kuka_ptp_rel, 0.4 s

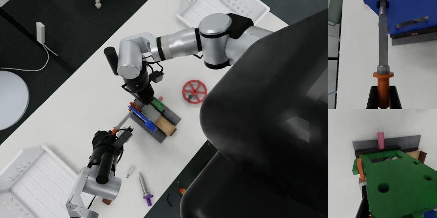R joints -82 -22 63 -52 -83 78 46, 366 0 153, -26 16 -95, -97 -2 26, 44. L joints -43 73 -64 -110 29 23 108, 360 196 151, 47 -41 -78, -86 -2 -51, 16. Camera 170 86 932, 13 -14 -98, -75 -66 0

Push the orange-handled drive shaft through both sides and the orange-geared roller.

R: GRIP(0.0)
L: PTP_REL {A1 -0.05, A2 -0.82, A3 0.30, A4 -0.34, A5 -0.47, A6 1.12, A7 -0.31}
L: GRIP(0.0)
